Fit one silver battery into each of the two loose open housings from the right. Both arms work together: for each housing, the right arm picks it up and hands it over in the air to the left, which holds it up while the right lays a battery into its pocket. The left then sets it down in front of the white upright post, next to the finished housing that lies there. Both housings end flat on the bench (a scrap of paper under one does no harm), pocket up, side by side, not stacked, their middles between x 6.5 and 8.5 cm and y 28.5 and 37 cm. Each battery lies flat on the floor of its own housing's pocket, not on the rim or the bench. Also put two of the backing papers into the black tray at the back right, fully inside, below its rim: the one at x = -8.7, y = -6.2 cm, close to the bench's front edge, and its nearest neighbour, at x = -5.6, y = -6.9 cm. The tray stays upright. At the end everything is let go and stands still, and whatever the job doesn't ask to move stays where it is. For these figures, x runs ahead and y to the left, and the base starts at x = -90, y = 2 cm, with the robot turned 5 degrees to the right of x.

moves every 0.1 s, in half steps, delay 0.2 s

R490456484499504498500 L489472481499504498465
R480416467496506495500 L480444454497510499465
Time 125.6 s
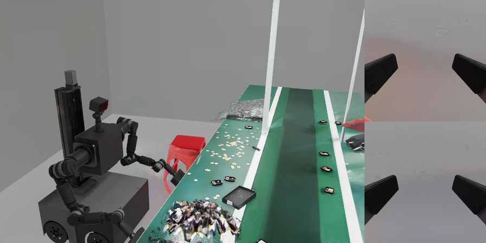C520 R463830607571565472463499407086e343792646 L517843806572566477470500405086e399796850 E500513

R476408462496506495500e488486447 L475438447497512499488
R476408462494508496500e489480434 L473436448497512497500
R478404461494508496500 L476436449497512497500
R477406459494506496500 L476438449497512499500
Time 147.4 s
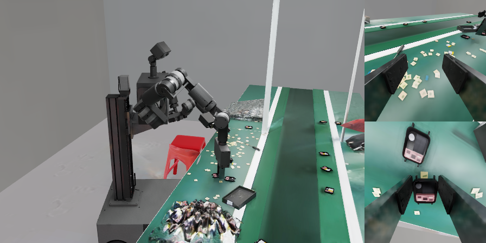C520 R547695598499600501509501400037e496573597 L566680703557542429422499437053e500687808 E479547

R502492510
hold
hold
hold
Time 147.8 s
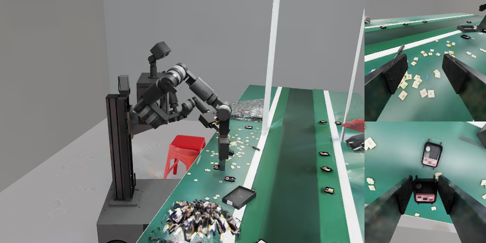C520 R550689607500600501493501400037e497569605 L566680704557542429423499437053e500687808 E479547

R503498501e502498506
R510496505496506499490e507498514
R523490511494512500490e515498524
R534486517493516498490e523498534
R542484527493522498490e527500545
R549482540493526498490e532502554
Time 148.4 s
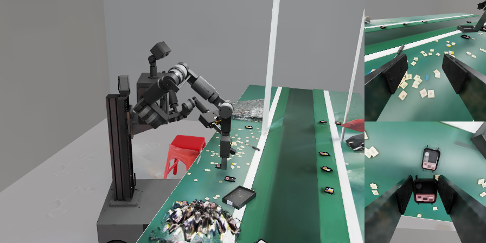C520 R553687608500600498486498401037e499569608 L566680704557542429422499437053e500687808 E479547

R556482554494528496490e533504562
R555484569494528496490e534508569
R555488586494528496490e534512575
R550492603498528494490e533518578
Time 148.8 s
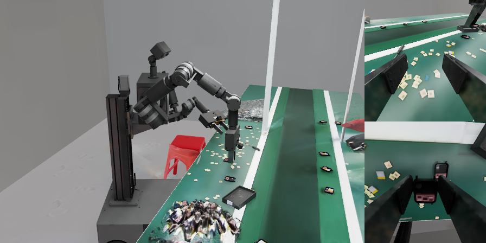C520 R564683618501600493465494406037e506569621 L566680703557542429422499437053e500687808 E479547

R542496617501528496490e527520580
R536498627501528496490e525524580
R522506637503526497490e519528580
R509510641506522498490e514528578
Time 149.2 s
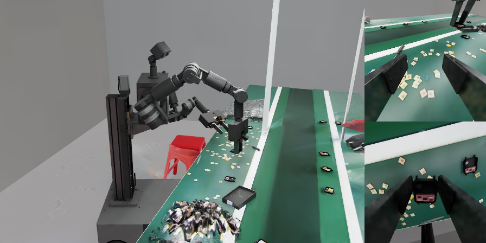C520 R575681641503600491444494417037e512573637 L566680703557542429422499437053e500687808 E479547

R498510639507520502490e511530571
R490510636507518502490e507530566
R478512627508518504490e502526557
R476510609508514504490e499522549
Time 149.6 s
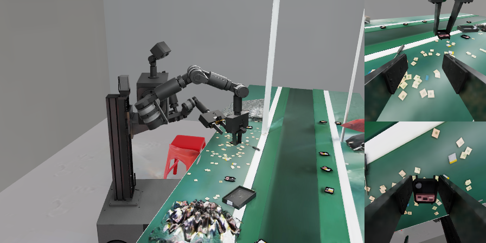C520 R577683670503600495430498429037e516580653 L566680703557542429422499437053e500687808 E479547

R476508585505510502490e497518539
R480506563505508502490e497512527
R488504536e499508515
R496500512e500504506
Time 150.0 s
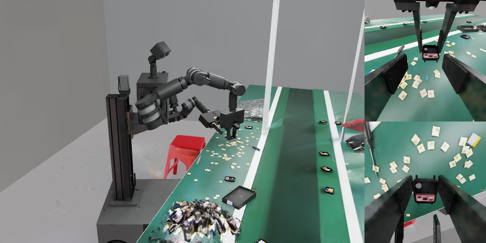C520 R572685692500600500422500437037e515584662 L566680703557542429422499437053e500687808 E479547

hold
hold
hold
hold
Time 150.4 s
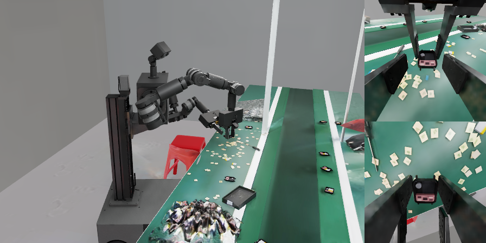C520 R571685695500600501422500438037e515585664 L566680703557542429422499437053e500687808 E479547

L502506493e496500495
L507518478502502499500e484504480
L508520474e482504475
L502508487e491502488
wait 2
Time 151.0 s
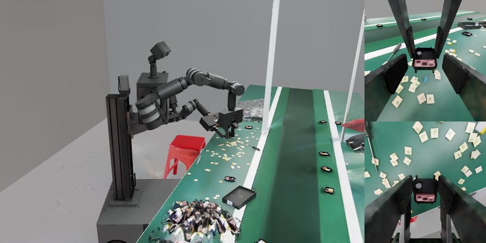C520 R571685695500600501422500438037e515585664 L567684700556543429422500438053e498688805 E479547

hold
hold
L500500500500500500473
L500500500500500500473
L500500500500500500490
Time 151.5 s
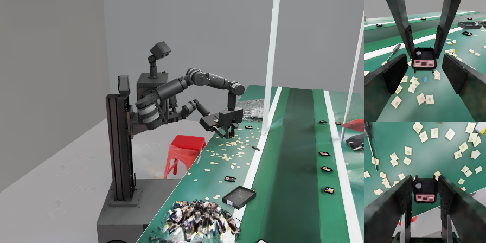C520 R571685695500600501422500438037e515585664 L567684700556543429422500438045e498688805 E479547

L500498500500500500490
L500500500500500500490
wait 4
R500500500500500500514
R500500500500500500512
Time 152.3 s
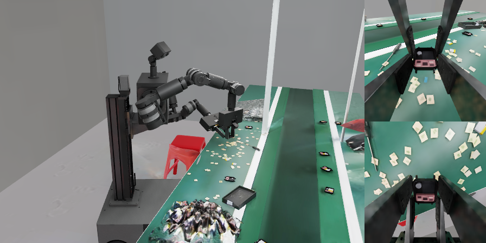C520 R571685695500600501422500437037e515585664 L567684700556543429422500438037e498688805 E479547

hold
hold
hold
hold
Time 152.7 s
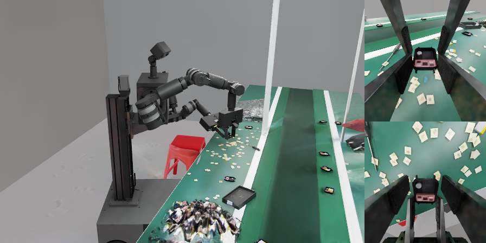C520 R571685695500600501422500438049e515585664 L567684700556543429422500438037e498688805 E479547

R503484497
R506470494
R516464479500500500491
R526460467500500500491
R516478479
R504496494
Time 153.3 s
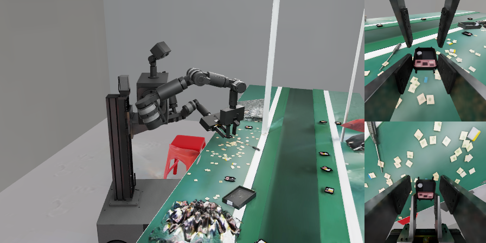C520 R572681694499600501422500438043e515584663 L567684700556543429422500438037e498688805 E479547

hold
hold
hold
hold
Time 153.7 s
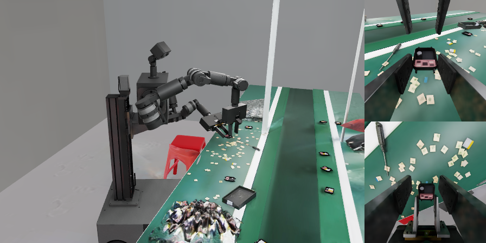C520 R575677691500600501422501438041e516584660 L567684700556543429422500438037e498688805 E479547

R502504487498498501500e504498492
R507520449496490501500e512496468
R512540404497482503500e520494439
R508554376497474503500e524496413
R498562367499464503500e523498394
R489564370501458502500e517502388
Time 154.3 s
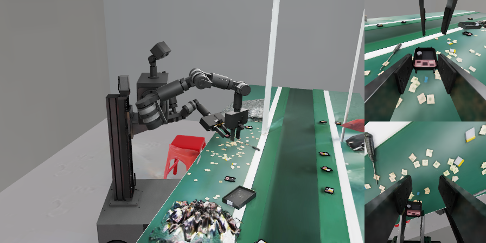C520 R576684676498600498429498429041e519584651 L567684700556543429422500438037e498688805 E479547

R484560387503458501500e509508390
R483548417504460499500e503510403
R485532442505466496500e496506423
R491518469503480497500e496504455
